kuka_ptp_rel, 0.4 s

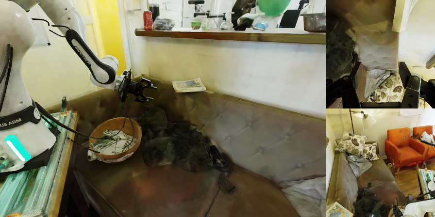R joints 89 56 -37 -119 -90 141 75, 501 325 315, 91 -23 -35, 36 1 93, 62. Camera 272 -497 687, 28 83 -49, 94 -34 -3

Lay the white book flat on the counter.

PTP_REL {A1 -0.24, A2 14.96, A3 -1.70, A4 5.28, A5 -14.82, A6 -12.81, A7 21.47}
GRIP(63.0)
